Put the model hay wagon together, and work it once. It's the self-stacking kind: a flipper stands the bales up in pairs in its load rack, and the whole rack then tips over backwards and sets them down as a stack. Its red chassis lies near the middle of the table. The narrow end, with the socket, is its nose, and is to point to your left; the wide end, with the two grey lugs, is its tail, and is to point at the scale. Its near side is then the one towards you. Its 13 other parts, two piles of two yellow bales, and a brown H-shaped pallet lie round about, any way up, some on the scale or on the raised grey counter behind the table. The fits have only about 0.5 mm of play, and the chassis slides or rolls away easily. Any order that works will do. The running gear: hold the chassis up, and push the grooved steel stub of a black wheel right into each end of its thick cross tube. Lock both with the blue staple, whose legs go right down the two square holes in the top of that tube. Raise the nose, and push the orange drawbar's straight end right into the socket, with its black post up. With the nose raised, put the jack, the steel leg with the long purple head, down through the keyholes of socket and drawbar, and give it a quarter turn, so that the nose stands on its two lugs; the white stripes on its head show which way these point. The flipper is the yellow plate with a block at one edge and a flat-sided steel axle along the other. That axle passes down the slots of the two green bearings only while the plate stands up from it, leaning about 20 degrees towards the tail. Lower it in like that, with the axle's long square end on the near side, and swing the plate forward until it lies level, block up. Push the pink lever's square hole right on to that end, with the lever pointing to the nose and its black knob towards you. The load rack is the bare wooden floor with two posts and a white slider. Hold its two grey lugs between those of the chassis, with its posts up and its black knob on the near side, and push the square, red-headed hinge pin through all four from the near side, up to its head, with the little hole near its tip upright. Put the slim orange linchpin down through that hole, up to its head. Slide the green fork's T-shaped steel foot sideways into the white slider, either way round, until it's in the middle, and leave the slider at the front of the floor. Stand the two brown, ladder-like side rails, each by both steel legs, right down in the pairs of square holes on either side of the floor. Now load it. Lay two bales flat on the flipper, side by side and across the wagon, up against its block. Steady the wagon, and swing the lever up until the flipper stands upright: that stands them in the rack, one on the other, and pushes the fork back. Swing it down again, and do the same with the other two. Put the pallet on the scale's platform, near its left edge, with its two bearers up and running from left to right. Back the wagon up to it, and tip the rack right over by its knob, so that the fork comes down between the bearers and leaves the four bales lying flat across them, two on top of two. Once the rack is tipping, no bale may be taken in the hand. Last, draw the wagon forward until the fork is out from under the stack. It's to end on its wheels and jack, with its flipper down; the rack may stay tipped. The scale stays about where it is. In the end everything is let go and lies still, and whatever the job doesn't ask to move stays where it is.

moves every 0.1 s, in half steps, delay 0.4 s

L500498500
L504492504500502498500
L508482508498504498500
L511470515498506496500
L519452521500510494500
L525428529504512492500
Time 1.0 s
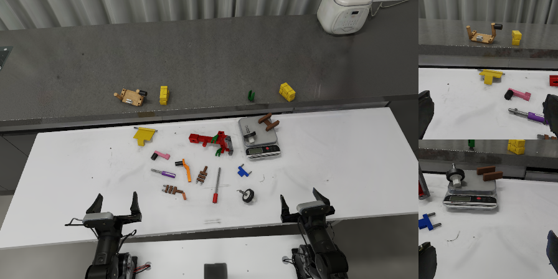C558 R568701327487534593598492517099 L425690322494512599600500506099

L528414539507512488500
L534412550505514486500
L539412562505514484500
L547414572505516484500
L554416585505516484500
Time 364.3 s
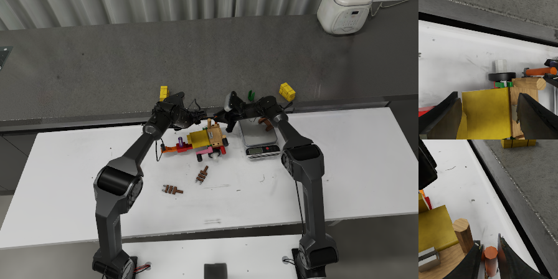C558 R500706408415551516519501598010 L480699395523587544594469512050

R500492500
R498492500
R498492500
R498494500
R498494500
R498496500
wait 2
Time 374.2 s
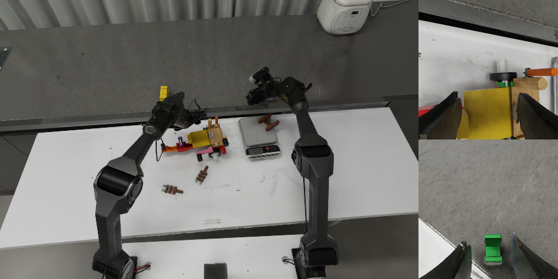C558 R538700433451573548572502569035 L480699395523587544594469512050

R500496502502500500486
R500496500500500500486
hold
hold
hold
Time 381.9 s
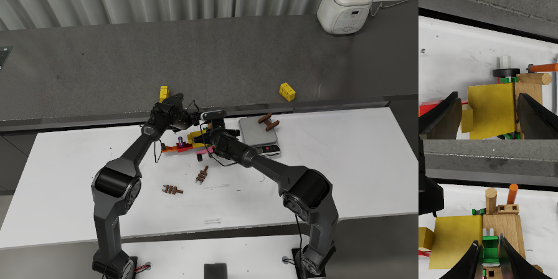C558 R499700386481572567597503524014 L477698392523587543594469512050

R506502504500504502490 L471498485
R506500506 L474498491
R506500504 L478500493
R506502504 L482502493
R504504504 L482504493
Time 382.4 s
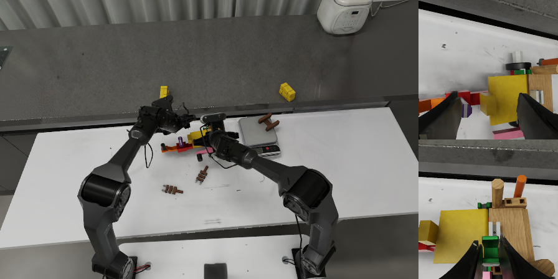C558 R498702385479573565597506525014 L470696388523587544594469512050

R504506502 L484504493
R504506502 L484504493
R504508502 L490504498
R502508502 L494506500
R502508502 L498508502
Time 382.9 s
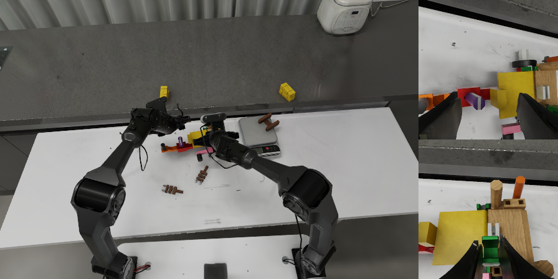C558 R498702385479572566597506525014 L466694386523587544594469512050

R502504502 L498508502
L498508502
L498508502
L500508502
L500506502
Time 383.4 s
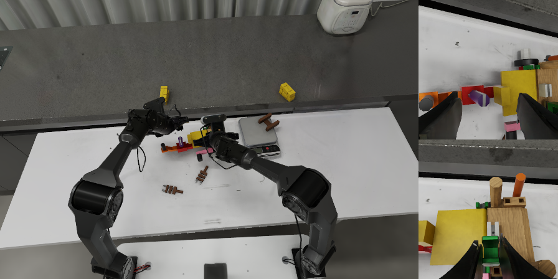C558 R498703385479572566597506524014 L465694385523587544594469512050

L500506502
L500506500
L500506500
L500506500
L500506500
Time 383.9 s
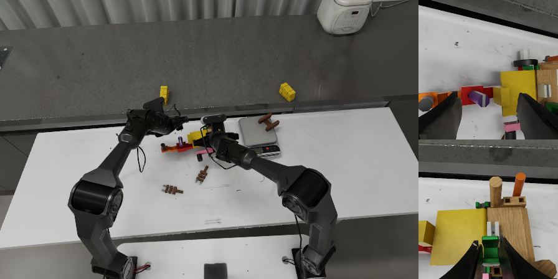C558 R498703385479572566597506524014 L465694385524586544594468512050

L500504500
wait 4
R504502502
R504502504
R504502506
R502502506
R498502504
R496500504502498500490
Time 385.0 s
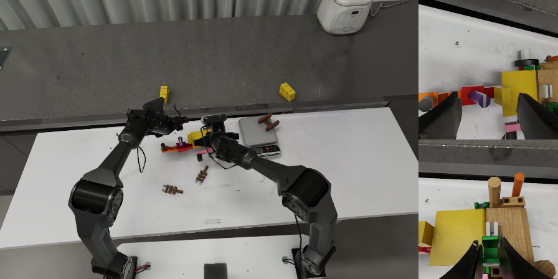C558 R498703386480572566597506523014 L465694385524587544594468512050

R496500504
R496502504
R496500504
R496498504
R498496502
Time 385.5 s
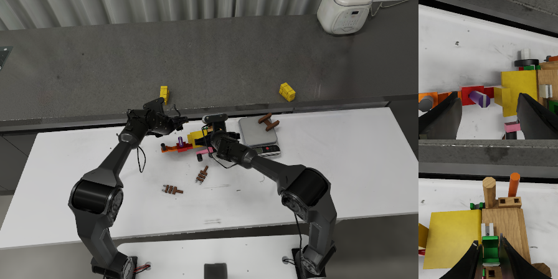C558 R499704386480573566597506523014 L465694385524587544594468512050

R498496502
R496496502
R498496502
hold
hold
hold
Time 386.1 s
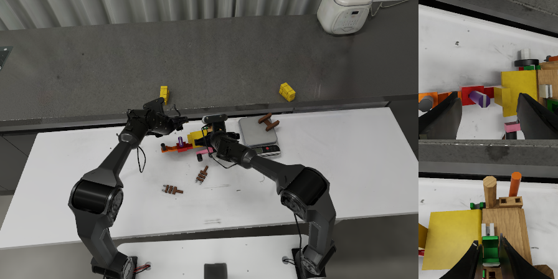C558 R499705387480572566597506523014 L465694385524587544594468512050

R500498502
R500500502
R498500504
R496498504
R496500506
R498500506
R498502506
R498500506
R498500504
hold
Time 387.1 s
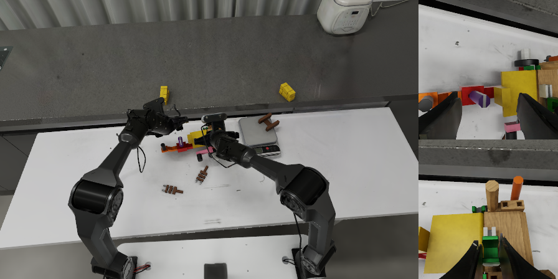C558 R498704387480572566597506524014 L465694385524587544594468512050

hold
hold
R500500506
R497500512
R497500514
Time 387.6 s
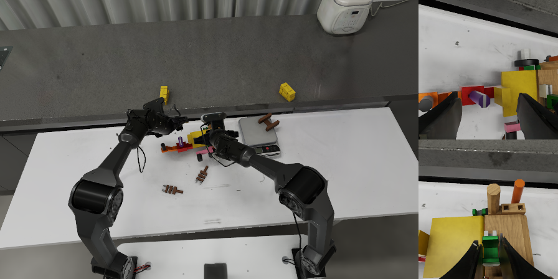C558 R498705388479572567597505524014 L465694385524587544594468512050

R497498514
R497498514
R497498516500498500490
R498498510
R500498504
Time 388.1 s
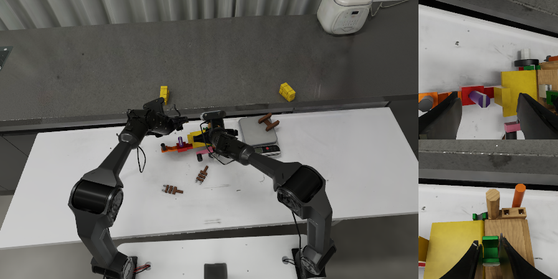C558 R497705391479572566597506524014 L465694385524587544594468512050

hold
hold
R500500502502500500514
R500500502500500500512
R498498500500500500509
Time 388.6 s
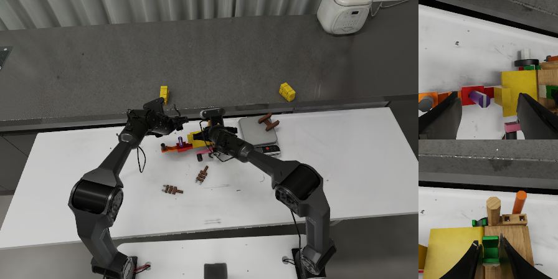C558 R497705392479572566597506524014 L465694385524587544594468512050

hold
hold
hold
hold
hold
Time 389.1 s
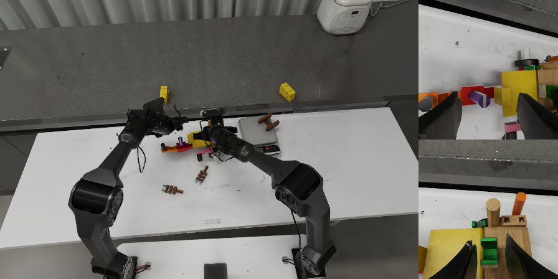C558 R497704393479572566597506524025 L465694385524587544594468512050

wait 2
R500484498
R502466498
R504448498
R506434498
R512438495498504504500
R520450493496508506500
R531470489490512510500
R537482490487516511500
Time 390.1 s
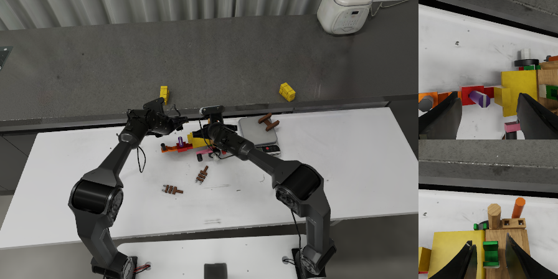C558 R497699393480573566597505524025 L465694385524587544594468512050

R543488486483518515500 L503506486498506504500
R545492480479522517500 L505512470494510508500
R547498472477524519500 L513522445489518514500
R546504468475524521500 L518526425487524519500
R533504478481516515500 L517514439491522516500
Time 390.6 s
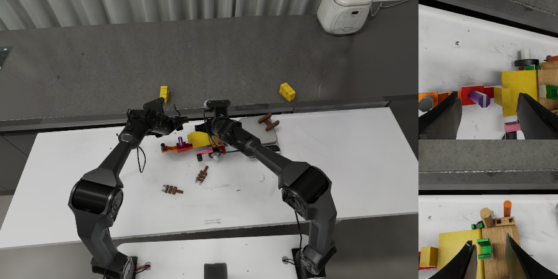C558 R501693391480576562598513515025 L465695385524587544594468512050

R531506475481518517500 L521516439491526518500
R531506469477520519500 L523522433489530519500
R525508475481516515500 L519520445491524516500
R525506471479518519500 L523524443489526518500
R528508465477522523500 L527530441487530519500
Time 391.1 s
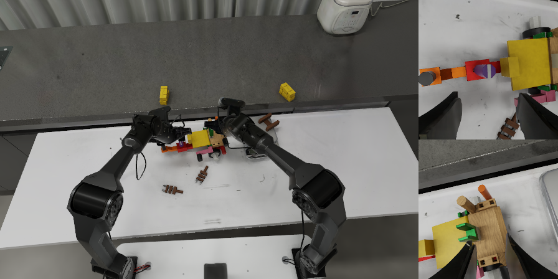C558 R508692386480581554597524500025 L467699376521591535597476505050

R530508455471526527500 L537536436487538523500
R528508451469528531500 L541544434485542523500
R524506449467528530500 L545554438485542525500
R521506447466528532500 L549562442485542525500
R515506447466526532500 L548570450489538523500
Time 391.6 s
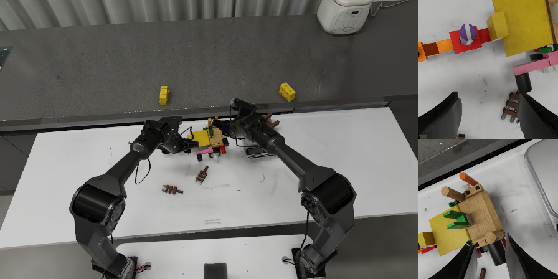C558 R514691380476585546593535484025 L472703366518595525598485488050

R511504446466526532500 L546572460491536522500
R504508460473518525500 L529554473495526516500
R502506460473520527500 L515546485497518512500
R500504454469522531500 L506542490498512510500
R498500448464524534500 L500532490498508508500
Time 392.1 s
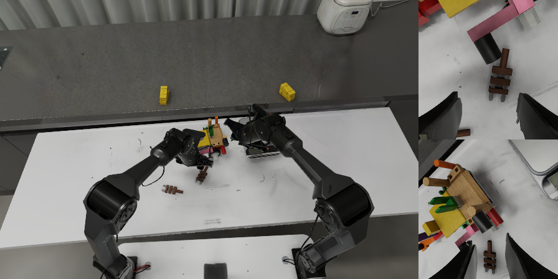C558 R520689370465587534578547458025 L485714355510599513592495461050

R495496446464524538500 L497524488498506508500
R491492445464524540500 L492514490498504508500
R489492447464524538500 L491512488498504508500
R486498461471518531500 L491510488496504508500
R486498467473514527500 L491510488496504508500
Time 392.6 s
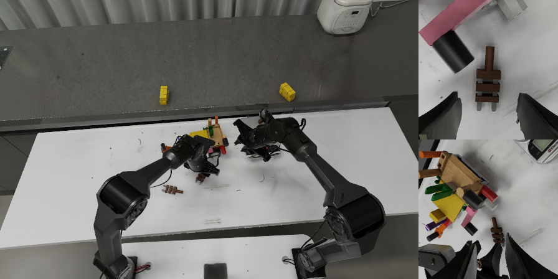C558 R521687363455585528563552443025 L488720355509599512590497456050

R485498469473512527500 L492508490496504506500
R483498469473512527500 L492506490
R483500471475512525500 L494504492
R483506479477508519500 L496502496
R483506481479506519500
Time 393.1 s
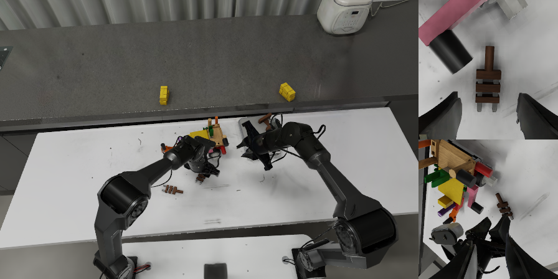C558 R522682355443579524544554428025 L488721354507599512589499454050

R483506481477506521500
R483502477477508523500
R483502477477508523500
R483504481479506519500
R483508487481502515500
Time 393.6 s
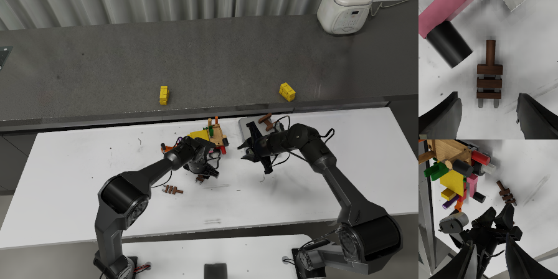C558 R522680353438575523536553423025 L487722353506599511589500454050

R482512489483502513500
R482512491483502511500
R482512491483500511500
R482512491483500511500
R486512493486500509500
